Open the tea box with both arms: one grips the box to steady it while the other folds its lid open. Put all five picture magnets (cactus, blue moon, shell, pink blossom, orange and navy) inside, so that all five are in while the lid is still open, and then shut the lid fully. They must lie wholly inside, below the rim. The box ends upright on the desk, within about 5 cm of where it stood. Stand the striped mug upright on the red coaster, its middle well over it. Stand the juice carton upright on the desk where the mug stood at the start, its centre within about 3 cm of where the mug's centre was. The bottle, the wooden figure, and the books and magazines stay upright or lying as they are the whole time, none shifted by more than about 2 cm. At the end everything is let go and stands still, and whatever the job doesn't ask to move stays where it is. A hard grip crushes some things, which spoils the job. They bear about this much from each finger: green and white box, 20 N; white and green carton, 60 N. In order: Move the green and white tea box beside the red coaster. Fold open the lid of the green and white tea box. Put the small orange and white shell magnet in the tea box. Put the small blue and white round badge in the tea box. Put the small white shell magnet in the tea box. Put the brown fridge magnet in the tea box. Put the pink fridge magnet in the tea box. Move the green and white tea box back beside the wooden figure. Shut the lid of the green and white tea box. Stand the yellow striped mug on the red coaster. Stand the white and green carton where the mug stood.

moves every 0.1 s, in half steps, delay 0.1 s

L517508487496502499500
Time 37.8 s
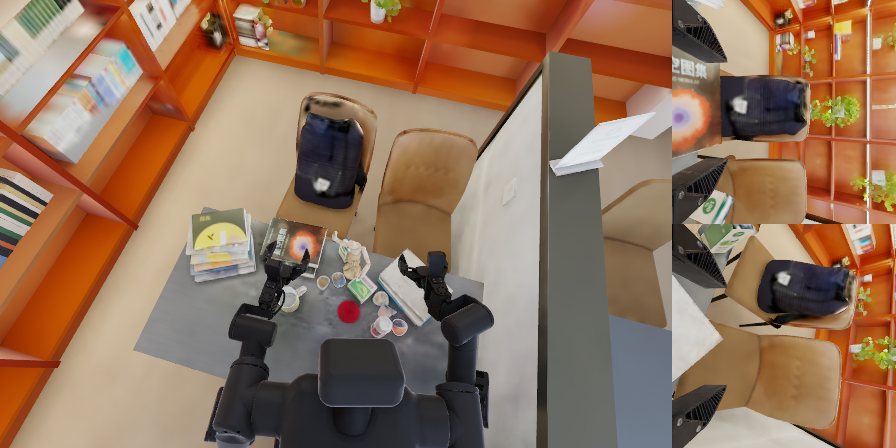C566 R574769345495558581600499507108e590760225 L465770355525527593597500474108e433760213

L536514476492504499500
L566524455486510497494e480492491
L586530443484512497494e475490491
L600540433480518502491
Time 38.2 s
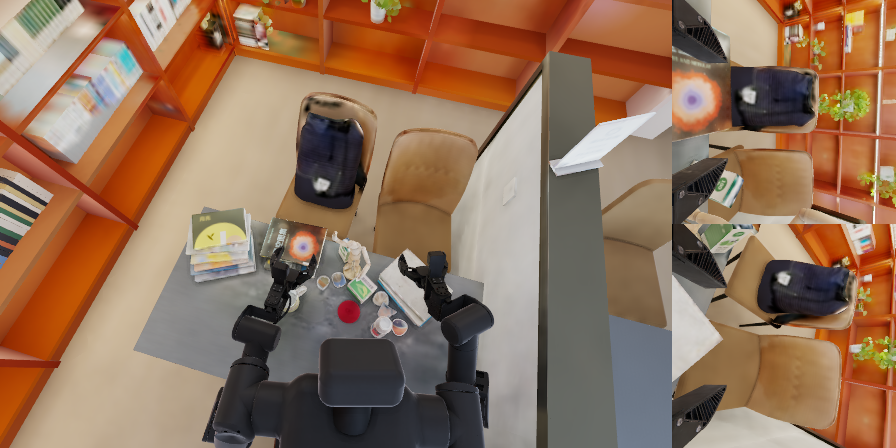C566 R574769345495558581600499507108e590760225 L474773350528533590596497471107e432760212

L605540429478522503493
L605536431478530507495
L604534433478536509500e473504548
L602534432483542513500e463502557
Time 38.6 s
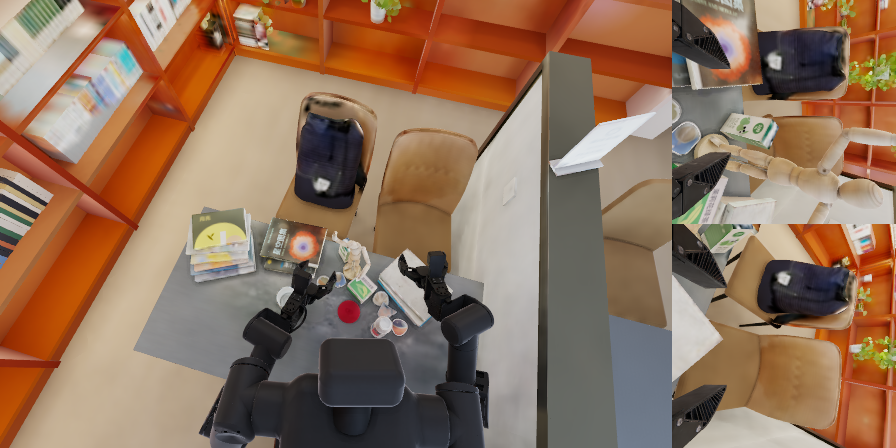C566 R574769345495558581600499507108e590760225 L497784333544551574588494453098e429759215

L598534432490544516500
L593536435499542510500
L588540437502538507500
L565536448502530505500
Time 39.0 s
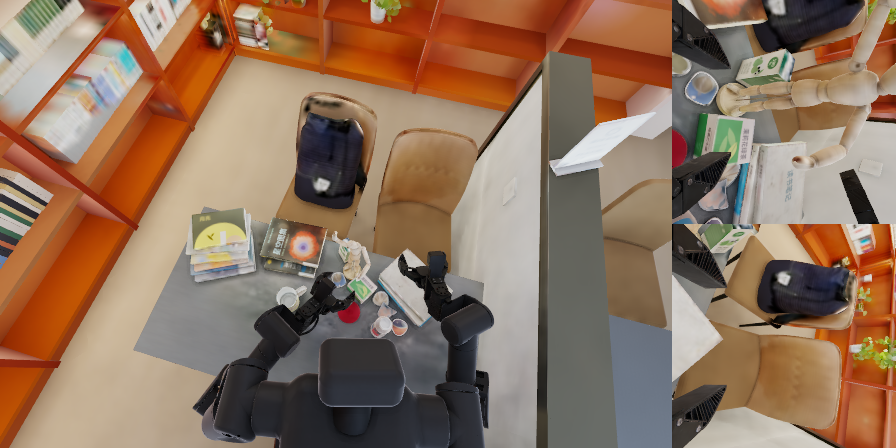C566 R574769345495558581600499507108e590760225 L513790322557557560573498432098e423759224

L549524462501522503500
L522514485501510503500
L508506494
hold
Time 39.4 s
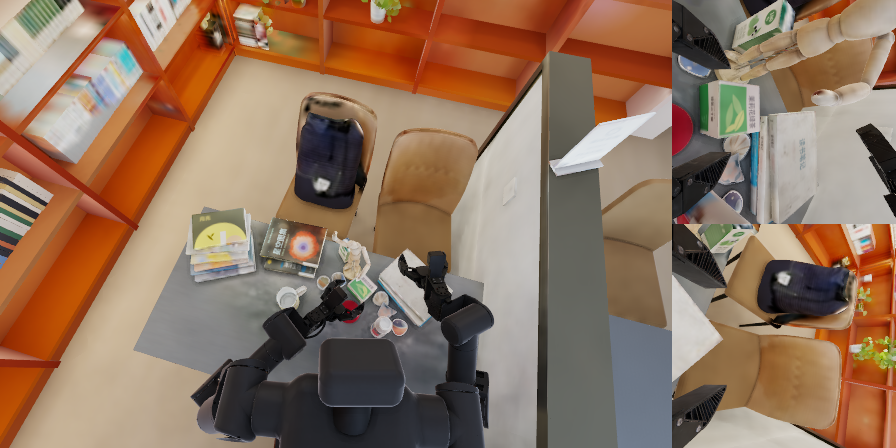C566 R574769345495558581600499507108e590760225 L521794315563557552564500423098e421758227

hold
hold
L506508513498500499500
L514514526499502497500
L525534532505496493500
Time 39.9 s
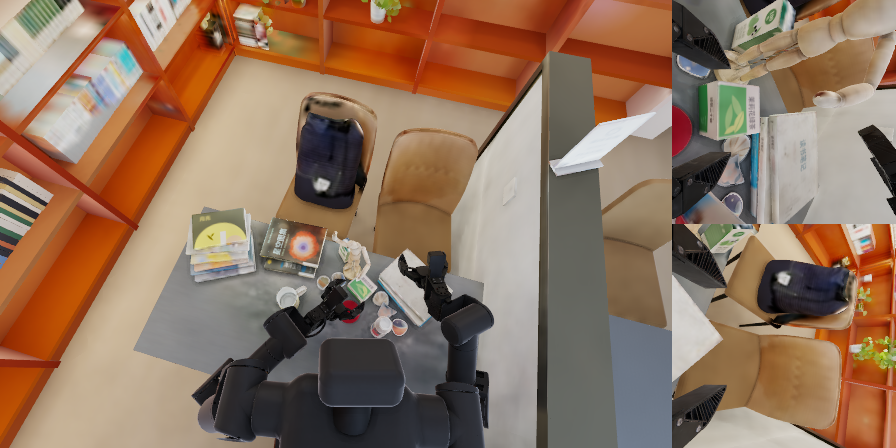C566 R574769345495558581600499507108e590760225 L522795317563557552564499423098e422759228

L532558530510488491500
L528578512505488493500
L520578503504490495500
L508566501
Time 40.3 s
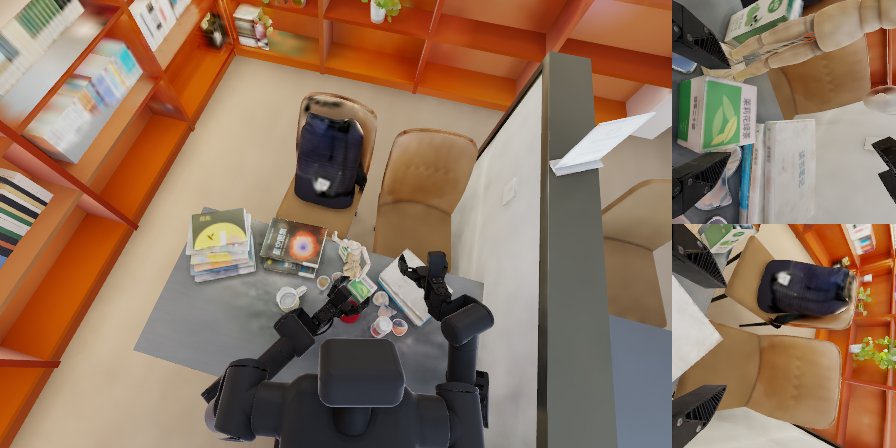C566 R574769345495558581600499507108e590760225 L528807324562549561570501429098e427761227

L504564495
L501536498497500501495
L501512498497502501495
L504496501501502498495
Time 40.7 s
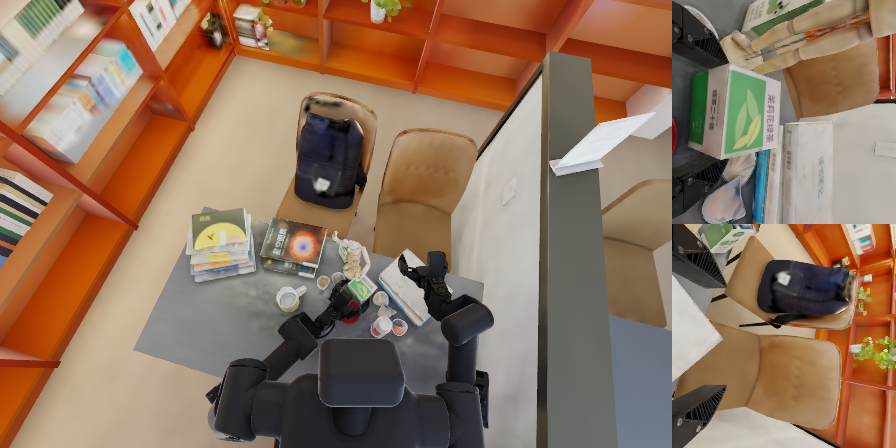C566 R574769345495558581600499507108e590760225 L528815323561550561570500429096e429761226

L502496501501500498492
L500500500500500500492
L501502498500500500492
L502498501500500500492
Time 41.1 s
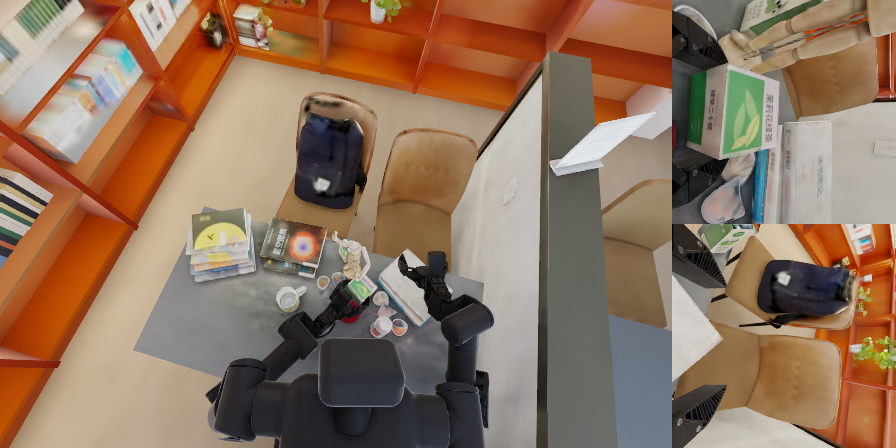C566 R574769345495558581600499507108e590760225 L528815323562550561570500429088e429761226

L500500500500500500494
hold
hold
hold
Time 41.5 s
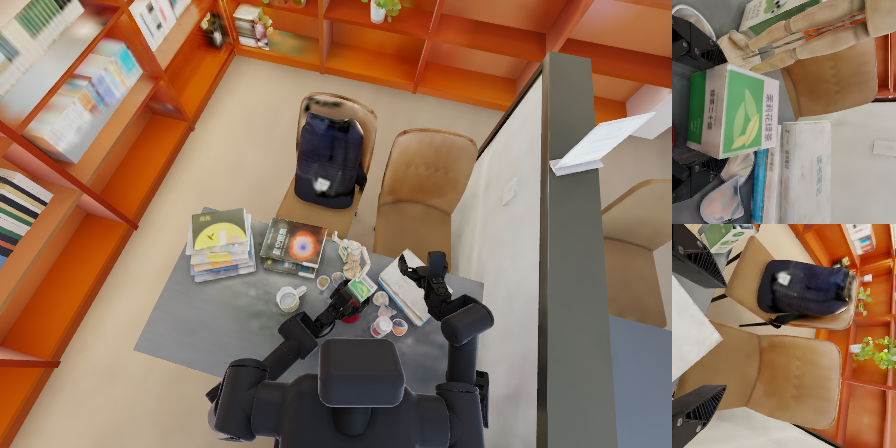C566 R574769345495558581600499507108e590760225 L528814323562550561570500429084e429762226

L500500500500500500506
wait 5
R497502501e500500500
R490506503500496500500e499500497
R480514504499492502500e495502496
R469522504499490502500e494502492
R457528502499486502500e493504491
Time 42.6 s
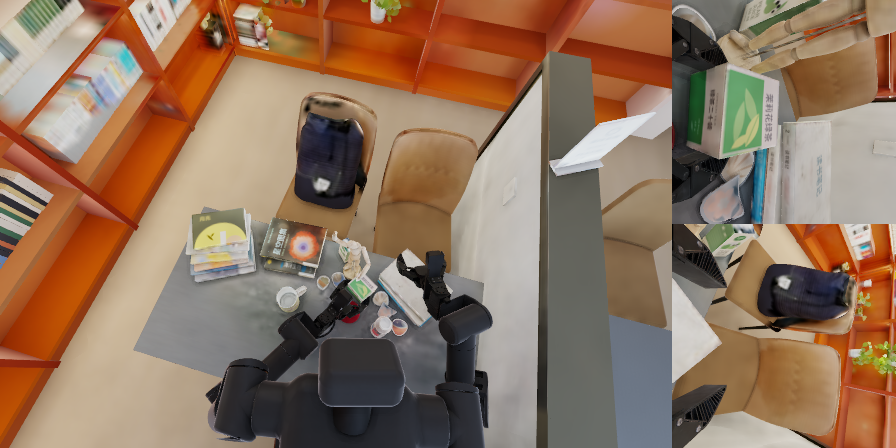C566 R572770346492557581599500510108e589760225 L528814323562550561570500429084e429762226

R447532501499480502500e491504488
R439534498498478499500e489504488
R432536493498476499500e488504487
R424536486498472499500e486504485
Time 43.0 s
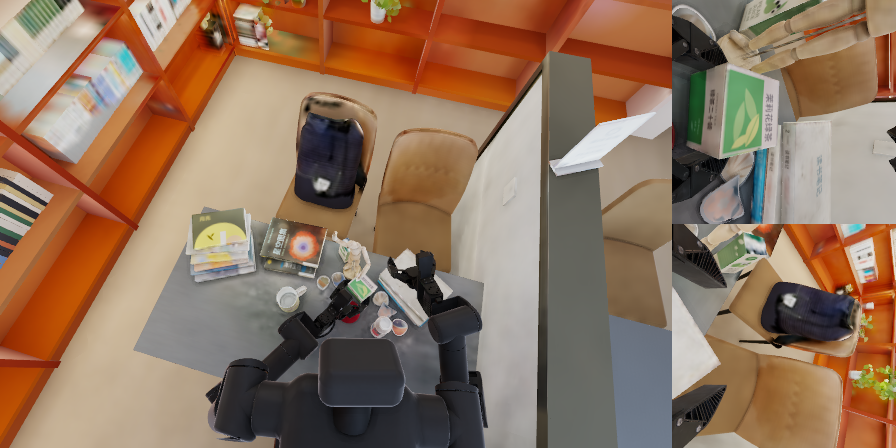C566 R562775347481557580597500523108e588761223 L528814323562550561570500429084e429762226

R424540480497470497500e487504483
R421538472497468497500e487504483
R419538465497466497500e488502481
R423536458496466494500e489502483
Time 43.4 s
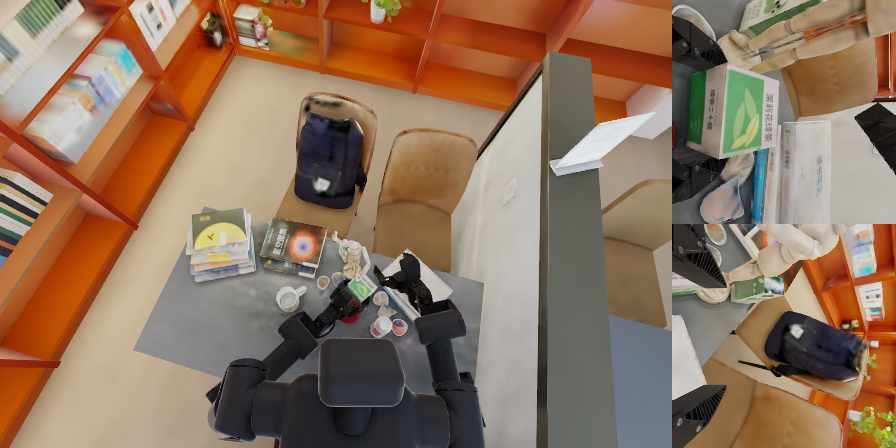C566 R548781343466559573590497544108e585762220 L528814323562550561570500429084e429762226

R429536454494468494500e488502485
R433532455494472494500e489502488
R443530457494474494500e491502488
R452524460495478496500e493502489
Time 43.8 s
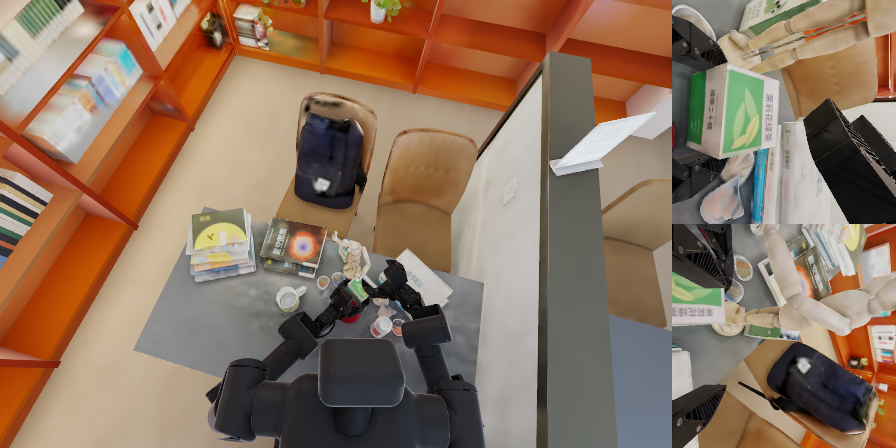C566 R535788334454563563578495562108e583762218 L528814323562550561570500429084e429762226

R466518469497484497500e495500490
R479512480497490497500e496500494
R491506490e496500499
R497502497
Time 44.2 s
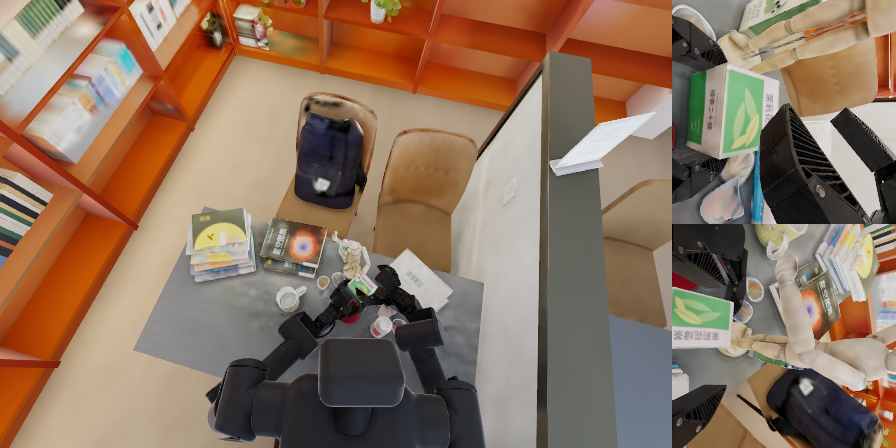C566 R529790329449566556571495570108e582762216 L528814323562550561570500429084e429762226

hold
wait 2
R487520500500500500494
R475538500500502500494
R472552495497502501491
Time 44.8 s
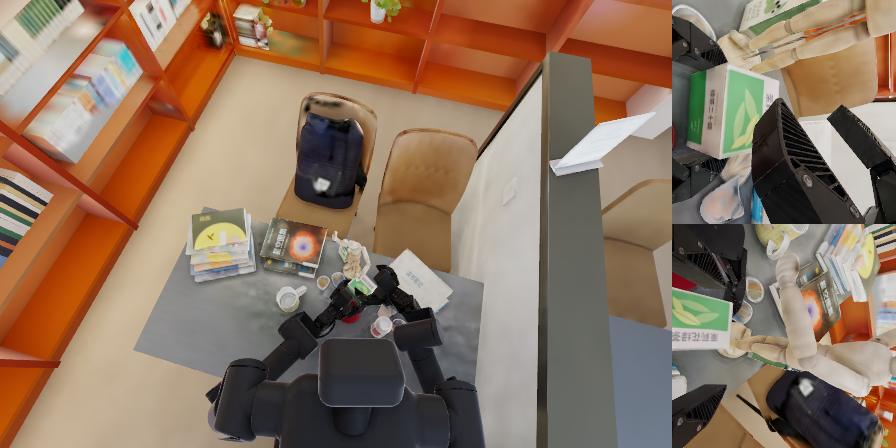C566 R527792330450565557571494570106e582762216 L528814323562550561570500429084e429762226

R477552494497500501494
R487552493e512496491
R492550493e520494492
R502532494
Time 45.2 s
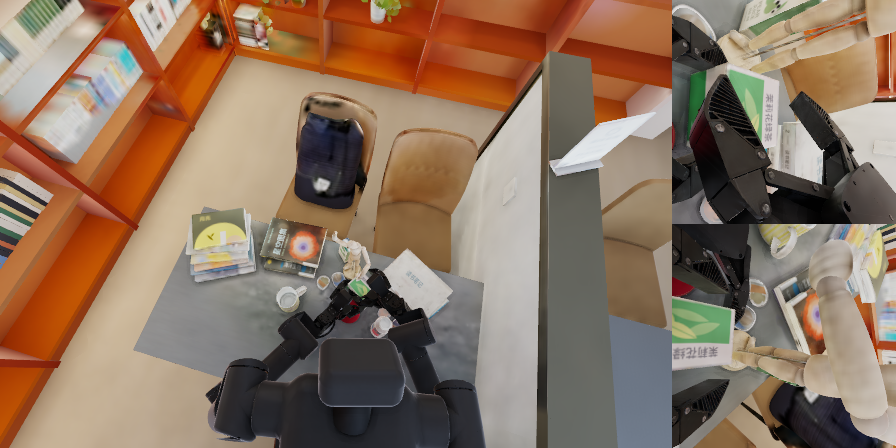C566 R523803329450565557572495569099e580763213 L528814323562550561570500429084e429762226

R502514494
hold
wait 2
R504502501
R507502505
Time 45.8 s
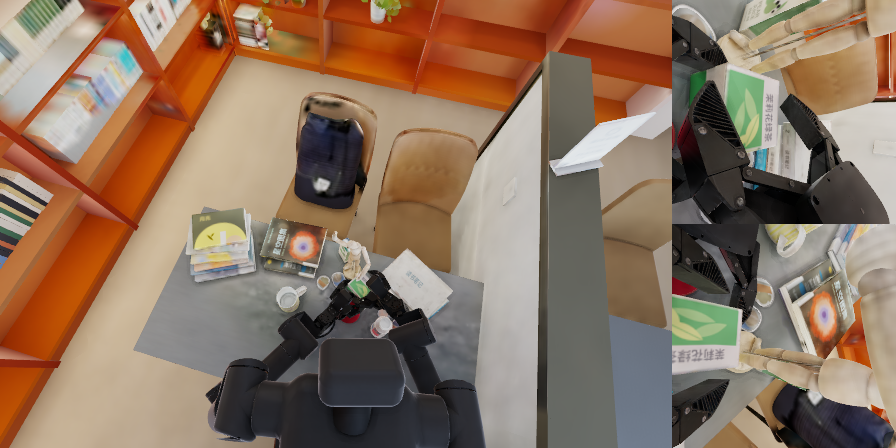C566 R523805329450566556572495570099e581762213 L528814323562550561570500429084e429762226

R508500507
R507498509
R507498509e522496510
R508498507e526494511
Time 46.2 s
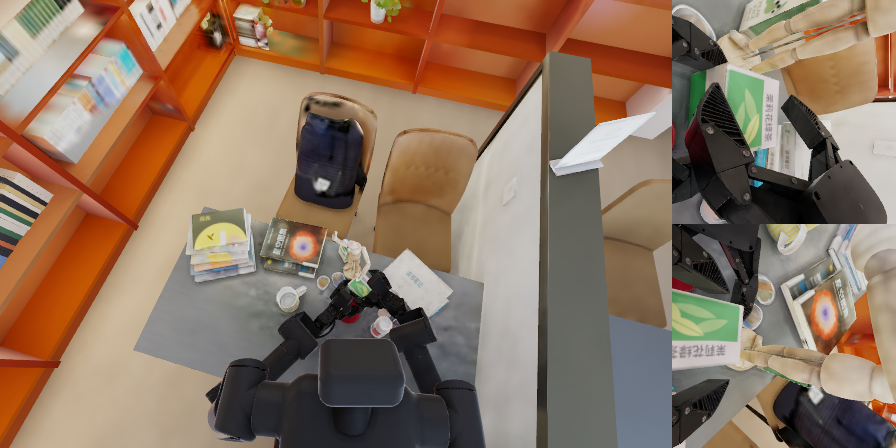C566 R524805330449565556572496569099e582762214 L528814323562550561570500429084e429762226

R511500506
R512500508
R500500500500500500500
hold
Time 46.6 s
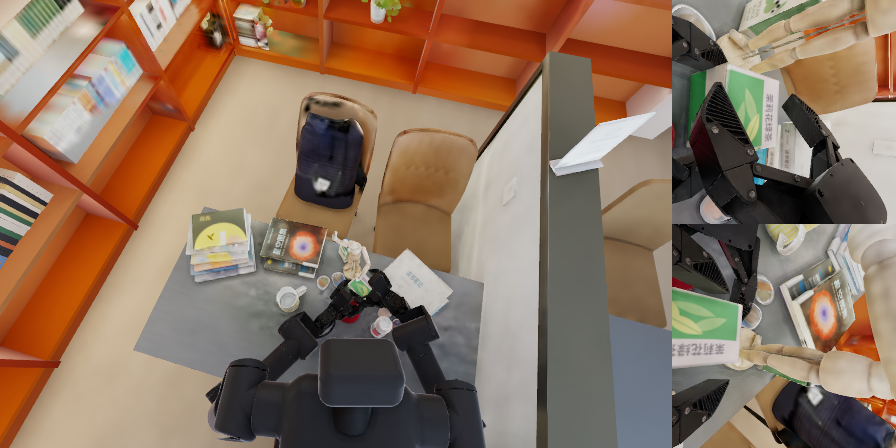C566 R524805330449565556571496570099e584762215 L528814323562550561570500429084e429762226

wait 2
R503496503
R504492506
R504484506497500501500
R506476506494500504500
R509470512492500506500
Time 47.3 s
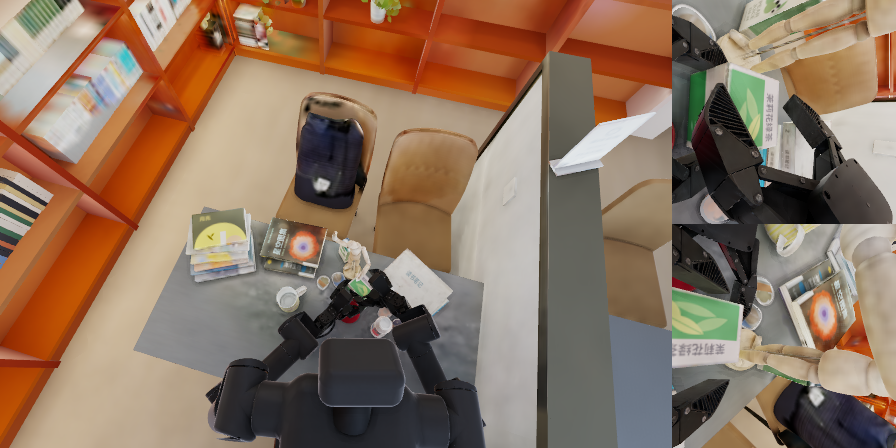C566 R525804329448566554571498570099e585762217 L528814323562550561570500429084e429762226

R512470515492500504500e515498535
R520466522494502504500e520496541
R527462526495502502500
R541458535496502501495
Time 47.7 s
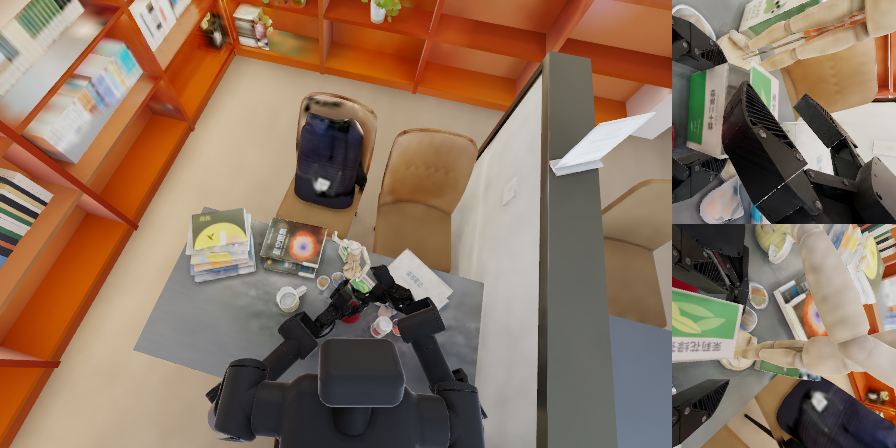C566 R526799330444568548570507571099e587761223 L528814323562550561570500429084e429762226

R551458543496502499495
R565456546501504490479
R573458545506504483480 L499506497
R558466535511502481468 L499506497
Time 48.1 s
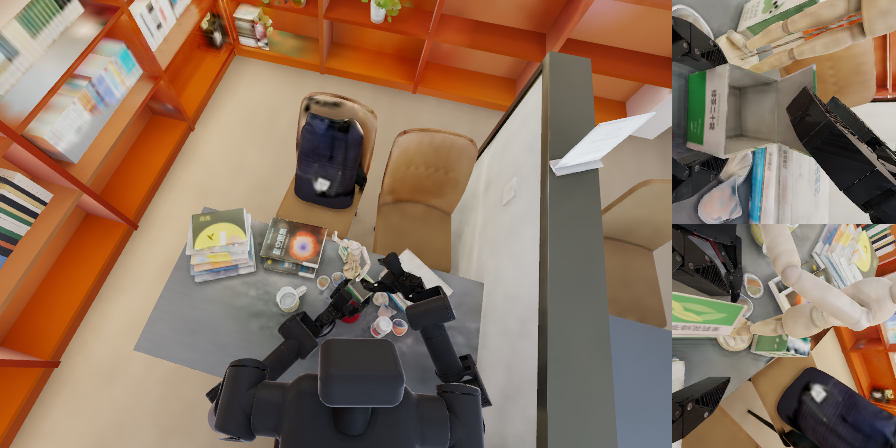C566 R534791337447570547571507570090e591759232 L528814323562549561570500429084e429762226

R538476526515500482478
R523488514512498485486
R516492510508498490495
R510476508504500495510
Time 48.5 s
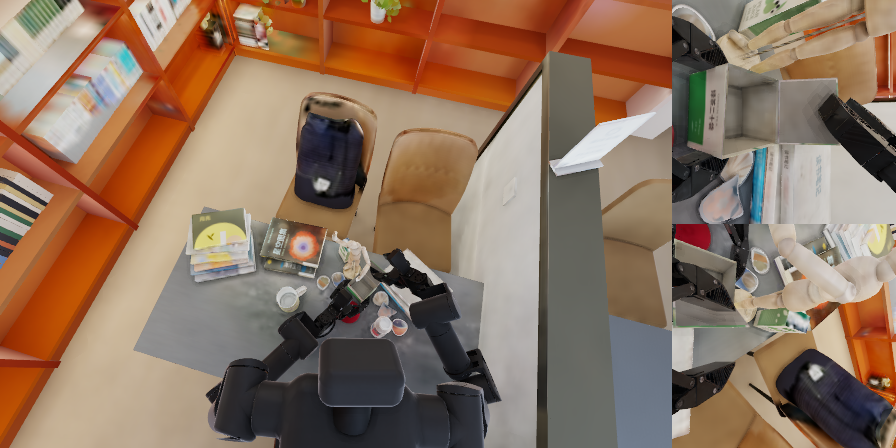C566 R543787342456572553571492570063e597756235 L528814323562550561570500429084e429762226

R506460506501500498511
R502468507503498499509
R499486504
hold
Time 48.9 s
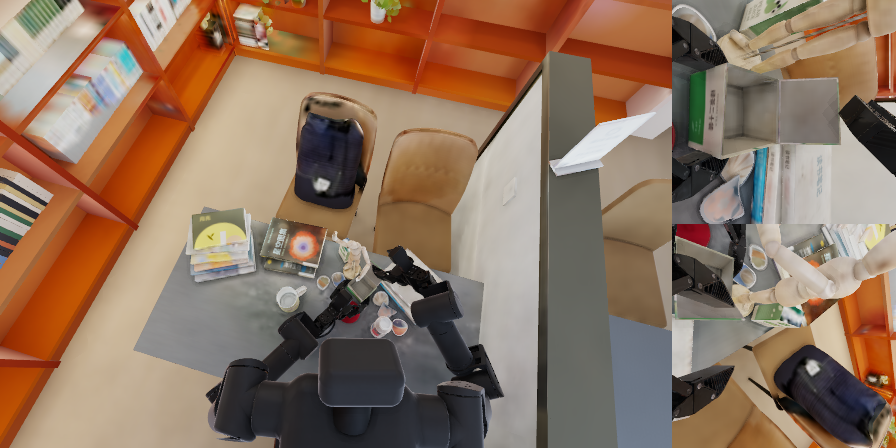C566 R544782343456572554571491570073e598755237 L528815323562550561570500429084e429762226

hold
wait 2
R499486497499500502500
R499474496499502502500
R514476479499512504500
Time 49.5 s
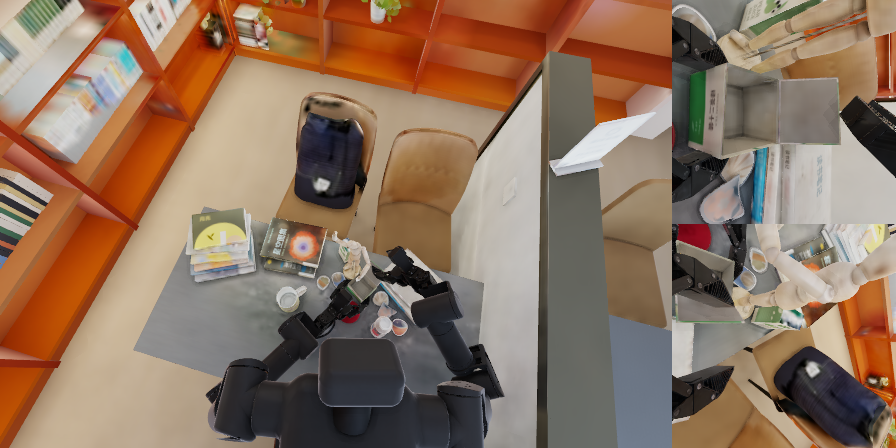C566 R543781342456572553571492570073e598755237 L528815323562550561570500429084e429762226

R525488460497522508500
R534504433495532513500
R539512418494538517500
R549524401493542519500
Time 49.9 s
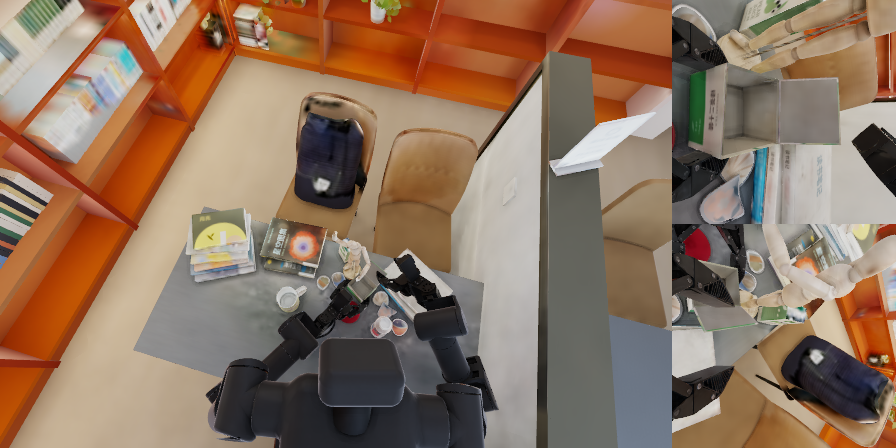C566 R550779330462570560584499554073e591758223 L528815323562550561570500429084e429762226

R558530389493544521500
R561536379492536518500
R566538379490528516500
R570542378488510511500
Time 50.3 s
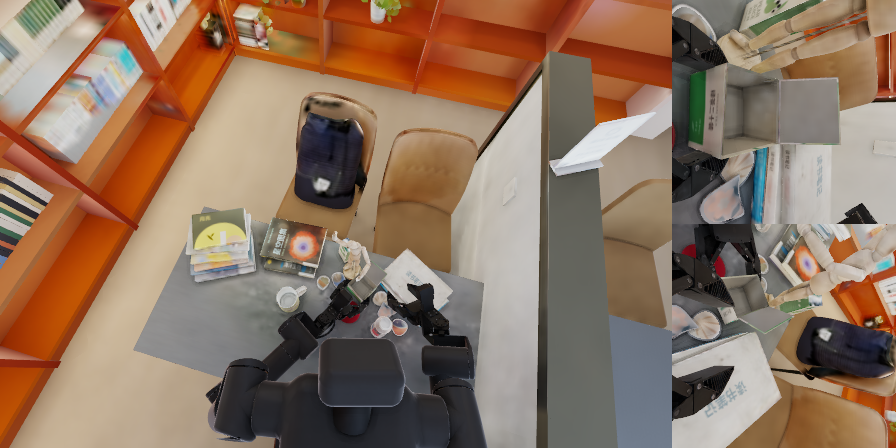C566 R561784309468568566594512533073e578756193 L528815323562550561570500429084e429762226

R572544379485496505500
R561552392491496497500
R542560403494498492500
R506572417501506492500e470400403
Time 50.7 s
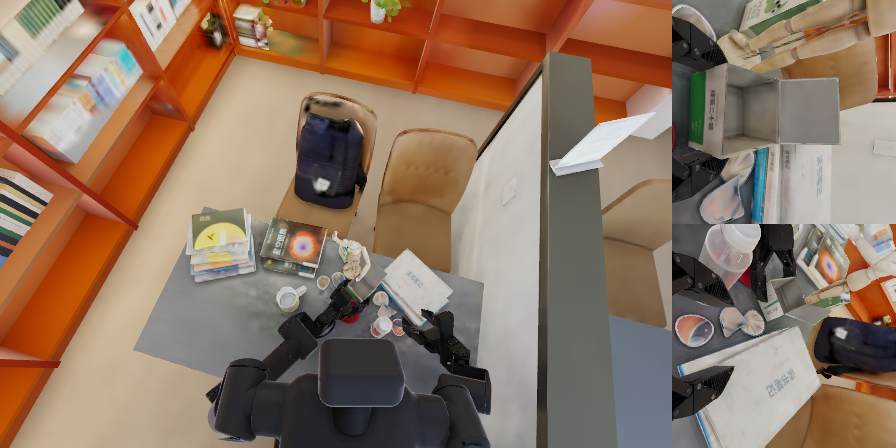C566 R570792290466570563592513536073e572742170 L528815323562550561570500429084e429762226

R484576435508514488500e469400419
R464590441508516490500
R456598451508516490500
R469584468501510496500e509488493
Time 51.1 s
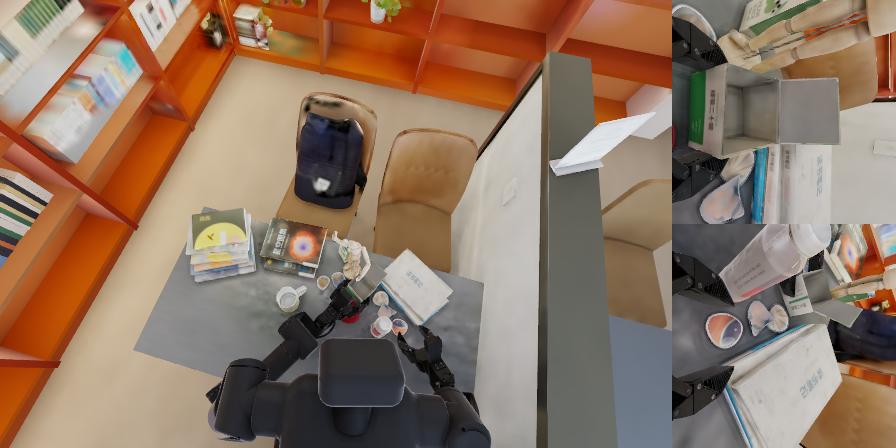C566 R568804282479567571596501528073e567729158 L528815323562550561570500429084e429762226

R481568481e545506505
R497534497
R497512501
hold
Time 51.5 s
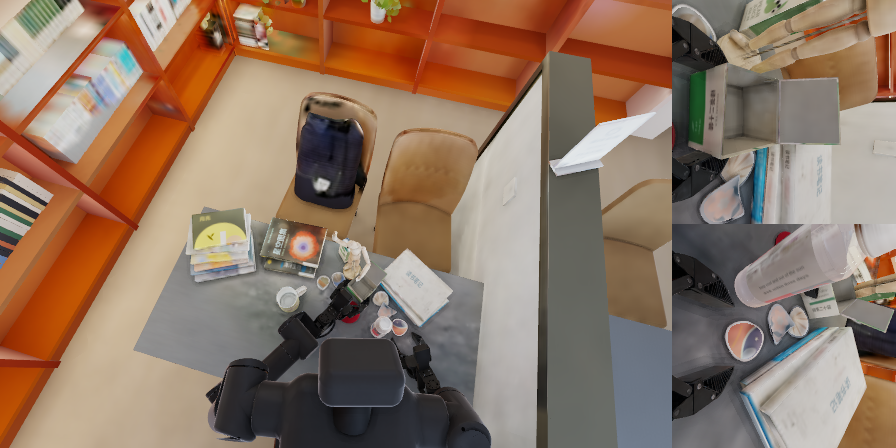C566 R565815279481567571597501525073e570728158 L528815323562550561570500429084e429762226

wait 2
R497508508487502495496
R495516513471504492500
R489502530473504493495e535564552
R491498539479504495500e543572566
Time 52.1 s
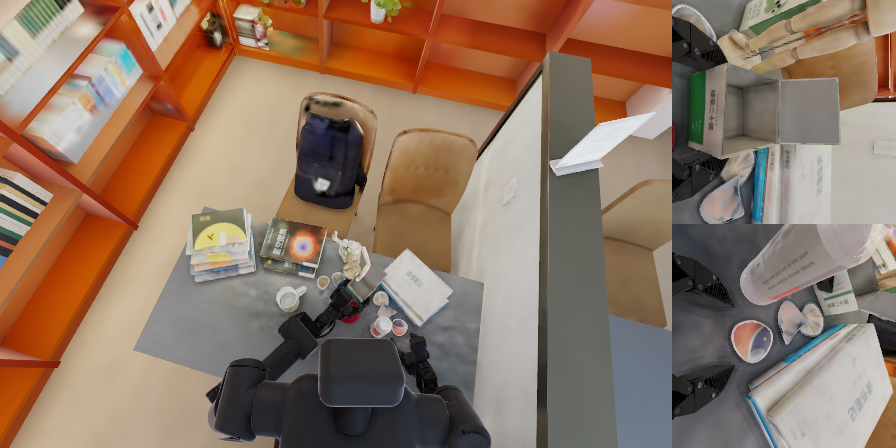C566 R565819279487580559598501521070e571735163 L528815323562550561570500429084e429762226

R491498539489500496500
R492496542
R495500528
R497502520e523518525
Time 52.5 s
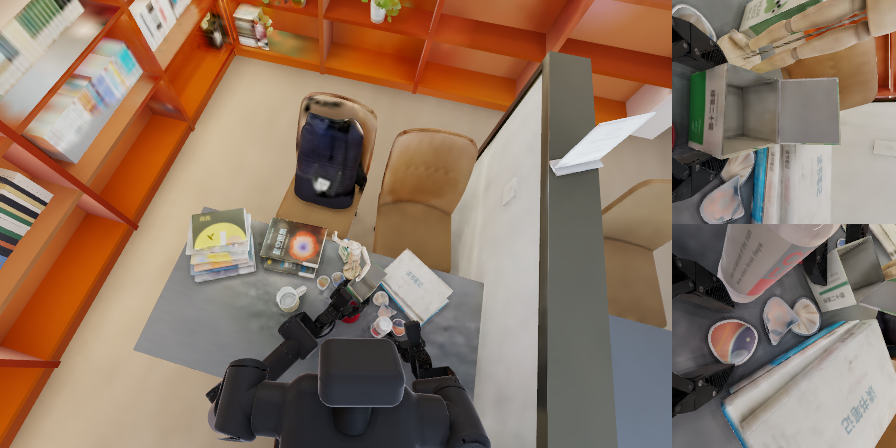C566 R563819286488582555598501521069e576744172 L528815323562550561570500429084e429762226

R500500513e527510520
R502500507
R502500501498500499479
R501500498498500499479
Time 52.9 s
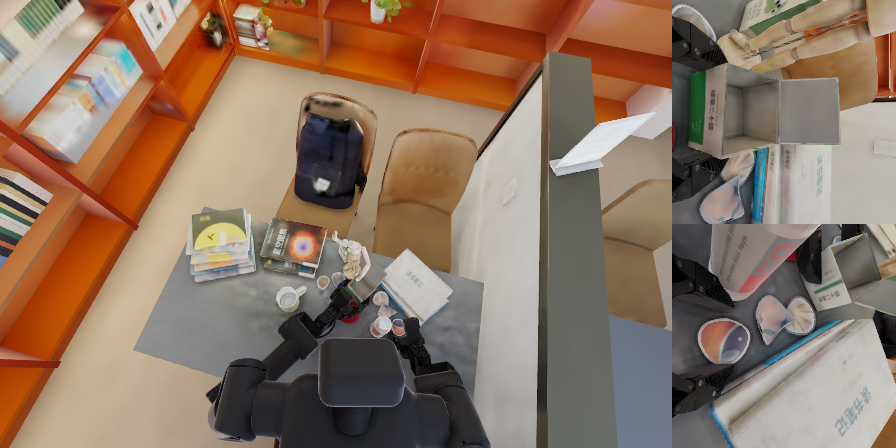C566 R563819287488583554598500521064e579745174 L528815323562550561570500429084e429762226

R499496502500500500484
R500498500500500500489e514498503
R500498500500500500489e514498503
R504498501500500500489
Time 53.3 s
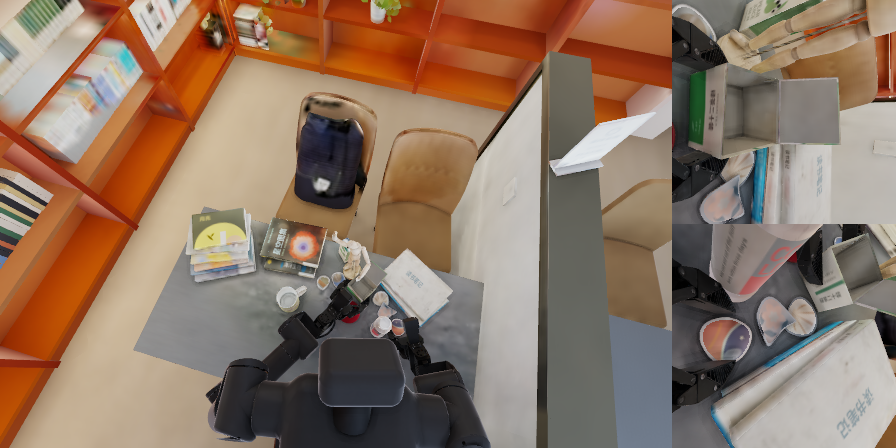C566 R562819287488583554598501521060e580745174 L528815323562550561570500429084e429762226

R503498503
hold
hold
hold
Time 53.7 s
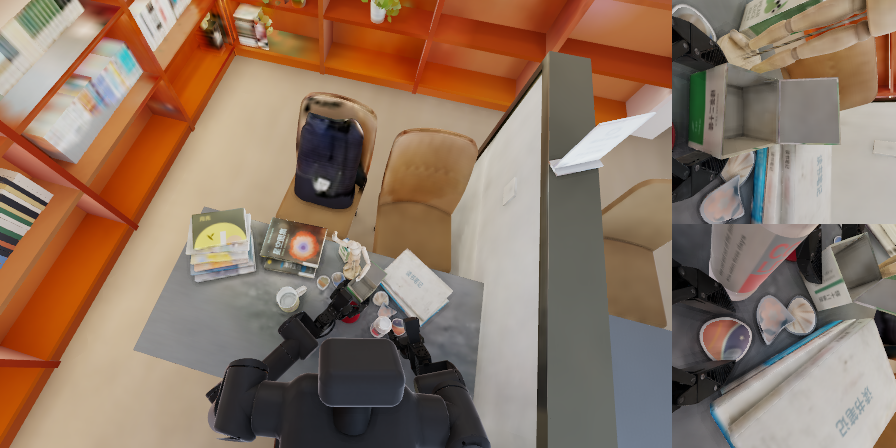C566 R563819287488583554598501521060e580745175 L528815323562550561570500429084e429762226

hold
L499484497
L499470496
L492460474
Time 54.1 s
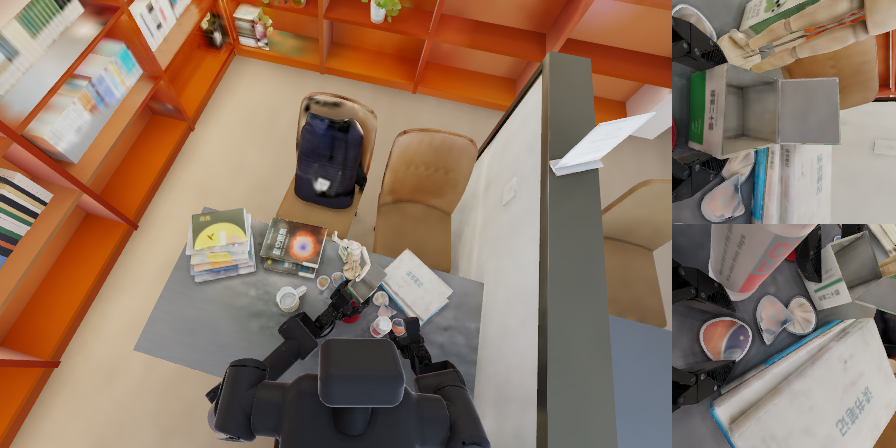C566 R563819287488583554598501521060e580745175 L528813322562550560570500428084e428761225

L483464452
L472470412
L466468386
L456476379
